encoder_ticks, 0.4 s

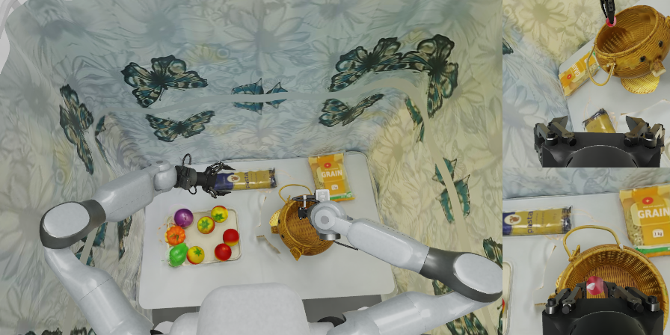R joints 53 18 -97 127 145 -24 56, 414 -237 209, 35 8 -93, 1 -100 -8, 27. L joints -48 -56 112 -86 -45 -25 19, 541 22 233, 14 -77 -62, -80 29 -53, 89. Camera 76 -46 1386, 41 -1 -91, -6 -100 -2
2646,2250,939,3493,3696,1780,2688,27,1497,1408,3323,1064,1542,1760,2259,89

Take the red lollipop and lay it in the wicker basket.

2586,2291,901,3433,3639,1795,2662,0,1497,1408,3323,1064,1542,1760,2259,89
